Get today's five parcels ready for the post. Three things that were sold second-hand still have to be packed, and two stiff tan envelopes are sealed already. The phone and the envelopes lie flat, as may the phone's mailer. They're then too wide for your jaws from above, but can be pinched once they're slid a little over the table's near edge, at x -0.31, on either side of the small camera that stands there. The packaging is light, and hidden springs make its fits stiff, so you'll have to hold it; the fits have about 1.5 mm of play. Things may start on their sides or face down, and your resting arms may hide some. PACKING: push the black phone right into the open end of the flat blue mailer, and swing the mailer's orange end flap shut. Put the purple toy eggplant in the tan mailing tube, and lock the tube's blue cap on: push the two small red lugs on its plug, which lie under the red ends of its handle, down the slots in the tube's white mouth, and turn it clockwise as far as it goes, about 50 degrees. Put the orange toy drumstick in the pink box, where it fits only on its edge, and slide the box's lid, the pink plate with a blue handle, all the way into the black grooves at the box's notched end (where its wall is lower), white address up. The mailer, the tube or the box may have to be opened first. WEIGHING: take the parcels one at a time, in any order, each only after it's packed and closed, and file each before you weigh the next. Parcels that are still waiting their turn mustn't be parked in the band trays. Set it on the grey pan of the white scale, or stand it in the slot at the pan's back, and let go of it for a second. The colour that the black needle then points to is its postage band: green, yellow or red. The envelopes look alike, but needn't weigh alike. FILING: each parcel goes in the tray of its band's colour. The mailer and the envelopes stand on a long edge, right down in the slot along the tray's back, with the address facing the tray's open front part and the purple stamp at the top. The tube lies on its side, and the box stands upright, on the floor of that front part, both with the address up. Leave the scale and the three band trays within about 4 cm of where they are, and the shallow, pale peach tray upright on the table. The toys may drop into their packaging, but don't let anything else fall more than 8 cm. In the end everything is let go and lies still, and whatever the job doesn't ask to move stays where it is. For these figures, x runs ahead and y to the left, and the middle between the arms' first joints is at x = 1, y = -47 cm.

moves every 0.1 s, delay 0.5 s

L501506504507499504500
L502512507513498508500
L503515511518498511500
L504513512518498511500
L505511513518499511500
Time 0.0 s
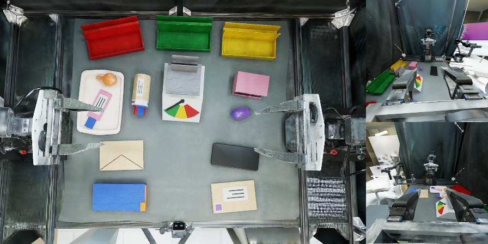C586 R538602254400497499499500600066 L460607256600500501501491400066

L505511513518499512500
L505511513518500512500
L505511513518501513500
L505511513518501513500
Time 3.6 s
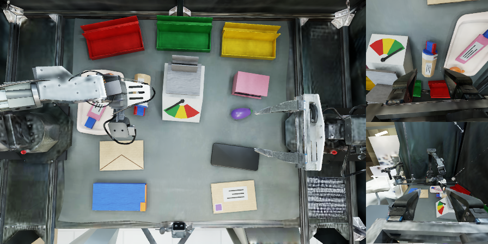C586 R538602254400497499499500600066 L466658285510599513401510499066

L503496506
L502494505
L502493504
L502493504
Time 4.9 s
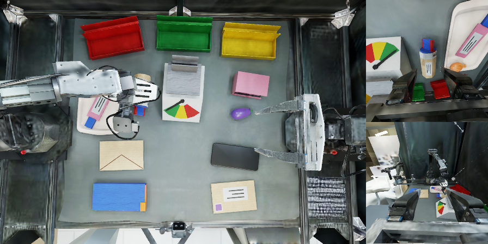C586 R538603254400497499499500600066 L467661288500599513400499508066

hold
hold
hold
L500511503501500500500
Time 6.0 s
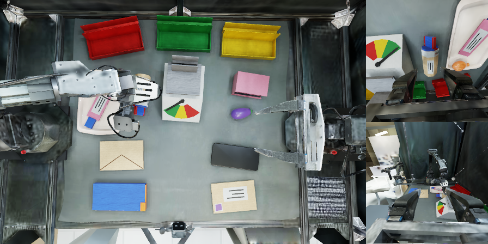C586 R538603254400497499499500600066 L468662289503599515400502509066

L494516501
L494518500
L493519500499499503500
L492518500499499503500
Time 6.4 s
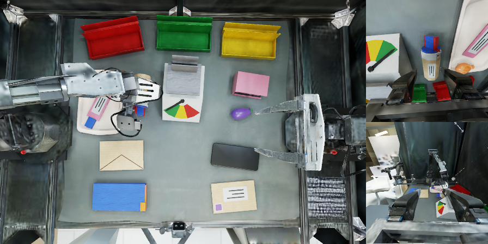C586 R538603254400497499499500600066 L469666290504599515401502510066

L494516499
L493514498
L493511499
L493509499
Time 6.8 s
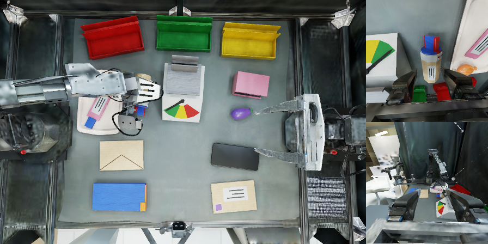C586 R538603254400497499499500600066 L469669291504599515401502510066

L492509498499499503500
L492509498499499503474
L493509498499499502474
L495507499500499502485
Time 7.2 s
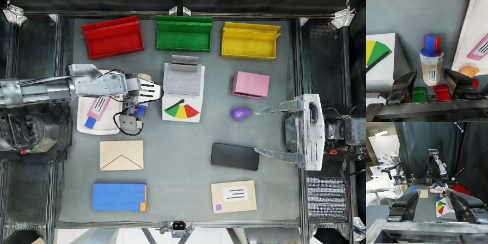C586 R538603254400497499499500600066 L469671291504599515401502510066

L496506500500499501489
L496506499500499502489
L496506499499500502489
L496506499
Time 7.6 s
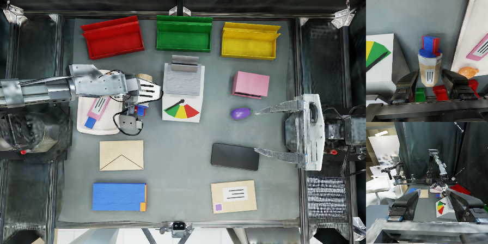C586 R538603254400497499499500600066 L468672291503599515400501510054

L496506498
L496507498
L496506498
L496506499
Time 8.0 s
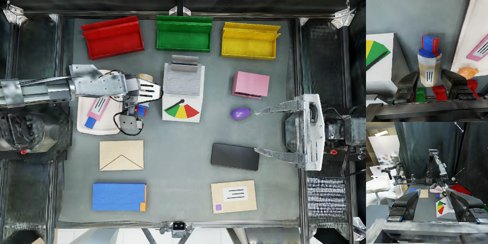C586 R538603254400497499499500600066 L468672291503599515400502509052

L497506499
L496506499
L496506498
L496506499
L496506498
L496506499
L496506499
L496507499
L496506499
L496507498
L496506499
L496491499
L497476498
L498465492500499497490
L505455489502498489490
L509462478502497483490
L508472469500496480490
L509479466499496478490
L509482467498495477490
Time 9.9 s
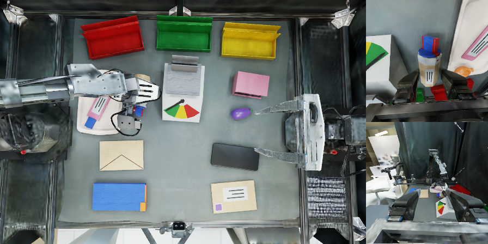C586 R538603254400497499499500600066 L466669290500599514400499508052

L510483469496495477490
L510485470495496478490
L509487471493495479490
L511488471492495479490
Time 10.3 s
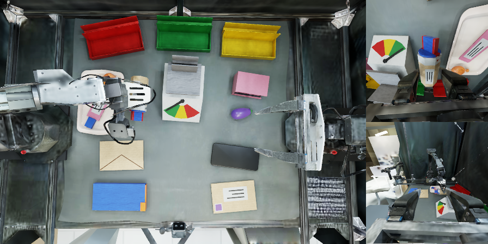C586 R538603254400497499499500600066 L468658284517597517402517502052

L512488472490494479490
L512489473489494480490
R492501496501498492500 L513491474487495482490
R484503491503497485500 L513492474486495482490
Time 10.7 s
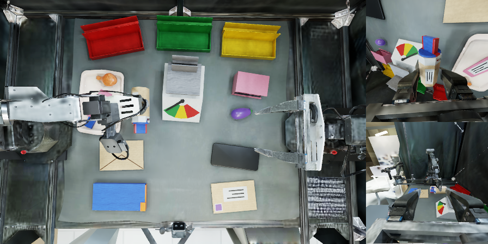C586 R538603254400497499499500600066 L470653274541590515410542493052

R479501489504496481494 L514493476485493483490
R478501486504495480494 L514493475484494484490
R479503486504495479493 L515495475484495486490
R479503487505495480500 L515498477483495487490
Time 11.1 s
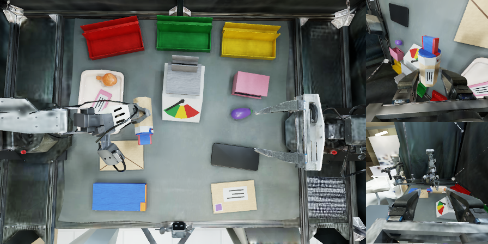C586 R538603254400499499499500600066 L474651266560579509423561479052

R480503488505495480495 L515501478481495488490
R481504488504495480500 L515501479481494489490
R482505488504495480500 L516502479481496490490
R481505487504495481500 L516503478480496491490
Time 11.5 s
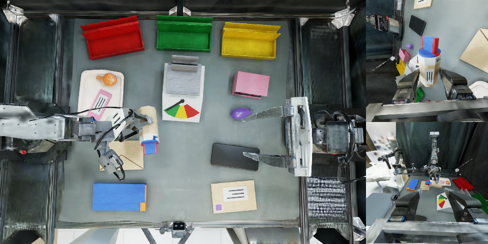C586 R532605250403522495495496600060 L478649259574567502439569461052

R482505488504495481494 L516505479480496491490
R482505488504495481494 L517505478480497491490
R483506489504495481494 L516506479479497492490
R483507489504495481500 L516506480479497493490
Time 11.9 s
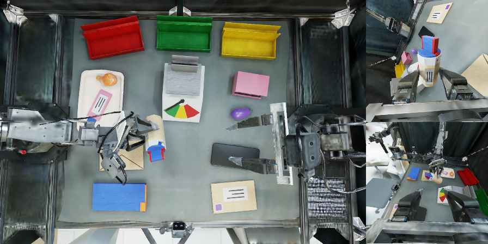C586 R525609247413548493488492599054 L483649252583555495453566441052

R484507488504495481500 L517506480479497493490
R484508488504494481500 L519506479479498493490
R484508488504494481495 L522503479479499492490
R483508489504495482495 L522502479478499492490
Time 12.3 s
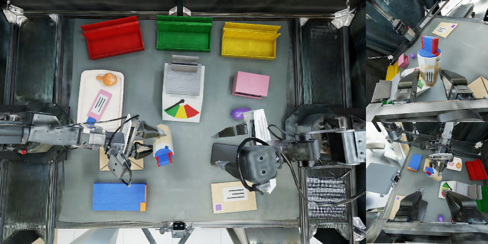C586 R518614243429570492480491598048 L489651247589544488464553423052

R484511489504495481500 L521503478479500492490
R484510488504495482500 L521503477479500491490
R485509489504495483500 L518507480483501492490
R487508491504495485500 L513509485487501494490
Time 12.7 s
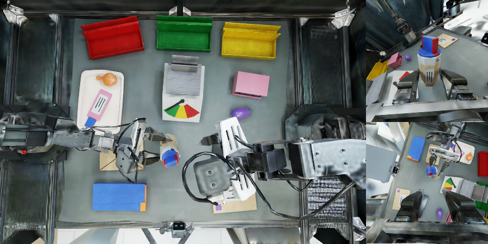C586 R513620240450586492472492596045 L494655241592534483471533410052

R489504492503496489500 L510508489492501495490
R491500493502496492500 L506505491495501496490
R493497493501497495500 L504502492498501497490
R494495495501497496500 L502500494
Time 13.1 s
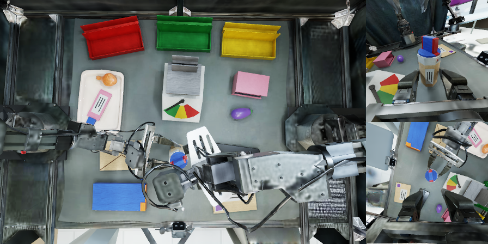C586 R507627236475597495466496594041 L500658235595522478475510404052

R495493495501498498500 L502499495
R496494495501498498500 L502499495
R496493495501498498500 L503498495
R495493496500498498500 L503498495
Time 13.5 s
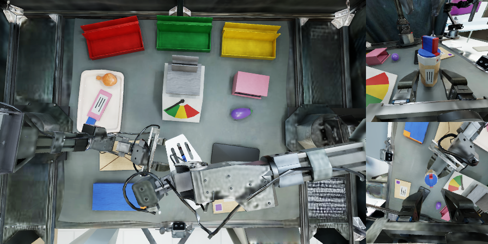C586 R503633234492600498461498592041 L503663233596516476476502403052

R497491496 L502499495
R498488498 L502496495
R499486498 L502496495
R499485498500499503500 L502495494
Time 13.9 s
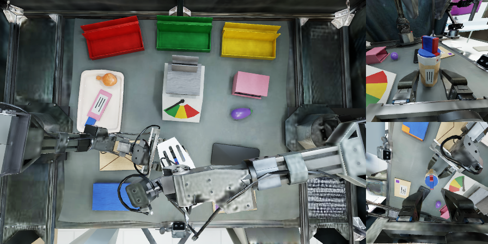C586 R501636233499600500460500591041 L503664233596516476476501403052

R500485498500499503500 L502496494
R500486498500499503500 L502495495
R500487498499499503500 L502496496
R500488498499499503500 L501498497
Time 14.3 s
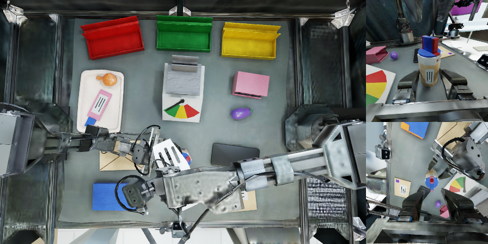C586 R500638232503600501459501591041 L503665233596516476476501403052

R500490499 L501498499
R500494500
R500497501
hold
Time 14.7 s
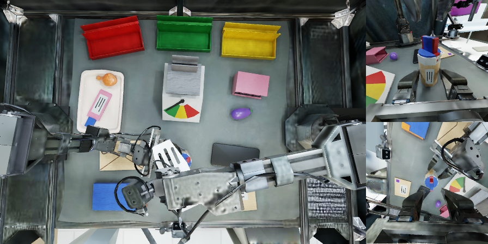C586 R500637232503600501458500591041 L503665232596515476475501403052

hold
hold
hold
hold
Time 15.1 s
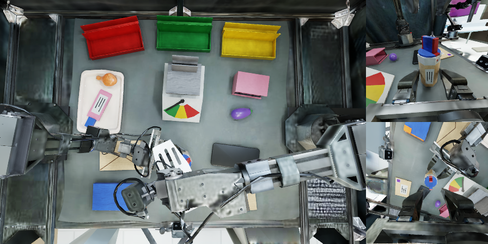C586 R500634232501600500458500591041 L504664232596514475475501403052

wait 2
R504512500 L500502500498500501490
R508524501 L500505499496500502490
R508529500 L500505500496500502490
R505529501 L500503500
R503529500
R503529500
R503522500
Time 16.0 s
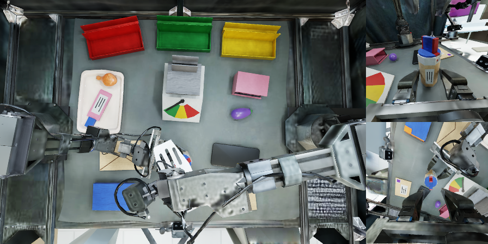C586 R501636232499600500458500591041 L504664232596514475475501403052

R503514499
R503510501501500497500
R503509499500500497500
R503509499500500497460 L501499501
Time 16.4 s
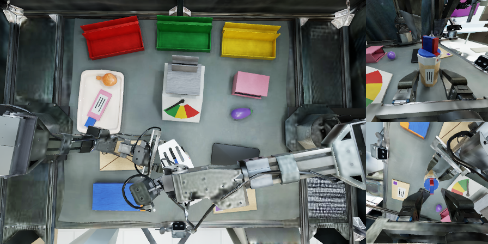C586 R501644232499600500458500591041 L503665231595515474474499403052

R503508500501500497460 L501500502
R503506500501500497474
R501505502501500499489
R500504501500500499489
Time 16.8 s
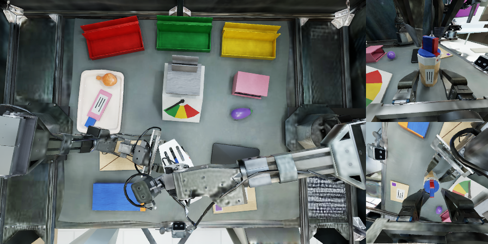C586 R501646232498600499458500591041 L503665231595515474474498403052

R501504502500500499489
R501504501500493499490
R501504501500485499490
R501504501500481499490
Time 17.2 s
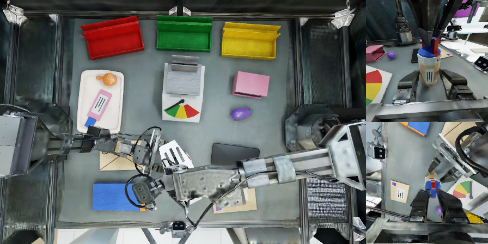C586 R502647231499600500457500590012 L504665231596515474474497403052

R501504501500480499490
R501504501501480499490
R501504501501480499490
R501503501500479500490
R501504501500479500490
R500503501500479500490
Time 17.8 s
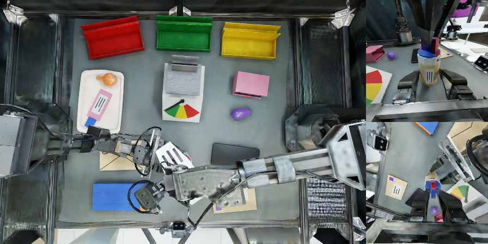C586 R502647231500600499442500581012 L504665231595515474474498403052

R500503501501480500490
R500503501501480500490
R500503501500479500490
R500504501500479500490
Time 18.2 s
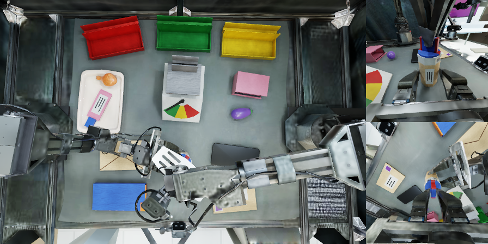C586 R502647231500600499423501564012 L504665231595515474474498403052

R500504502500479500490
R499503502500487500490
R500503501500495500490
R499497502
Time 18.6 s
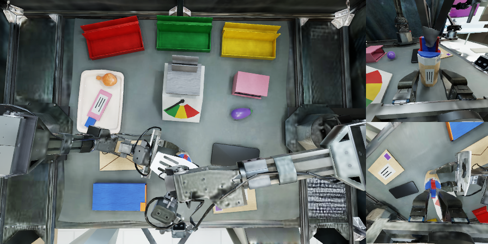C586 R502647231500600499409501542012 L504665231595515474474498403052

R500490502
R500484502
R499477502
R507476511 L498500498
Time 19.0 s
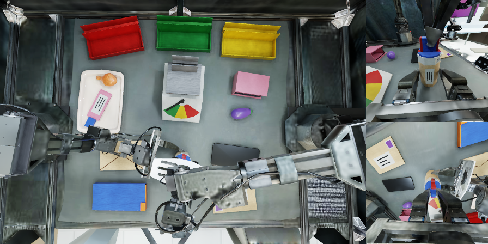C586 R502647231500600499403501523012 L504665231595515474474498403052

R517475520 L498501497
R519477523499500503490 L497501496
R525482526 L496503493
R526491530 L496501493
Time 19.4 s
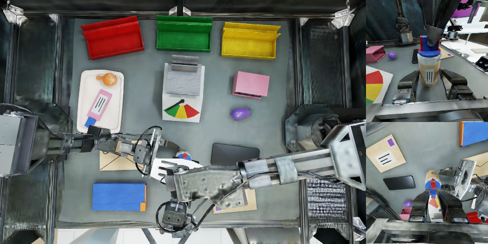C586 R503646231502600500403502522012 L504665232596514475475498403052

R528495531 L498501497
R518495520 L498501498
R514506515
R513519513
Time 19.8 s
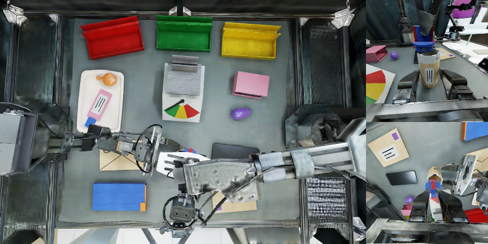C586 R508642237503600500402503521012 L505665233596514476476497403052

R511518511
R505522508
R501528503
R499525500
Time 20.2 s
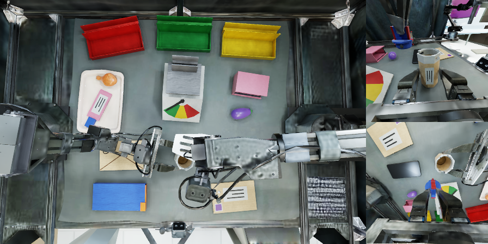C586 R516643246503600500402503522012 L504665232596514475475497403052

R500527500
R500525500
R500523500
R500520500
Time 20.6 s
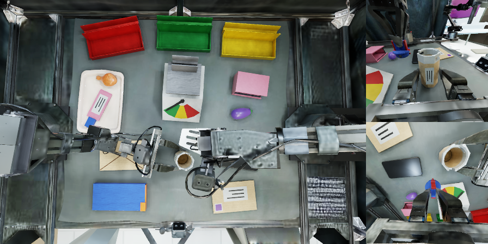C586 R519652249502600500402502522012 L504665232596514475475497403052

R499514500
R499511501
R500509500
R500508500
